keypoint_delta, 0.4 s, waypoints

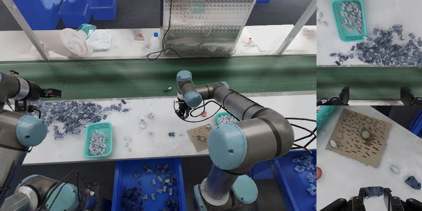R 173 952 540, 12 97 -20, -78 -3 -62, 37. L -467 618 450, -1 88 48, -100 1 -4, 87. Camera 1047, 1 84 55, 100 -1 0

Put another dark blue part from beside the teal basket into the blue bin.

R386525311452505516524507550 L500500500495500500504500500
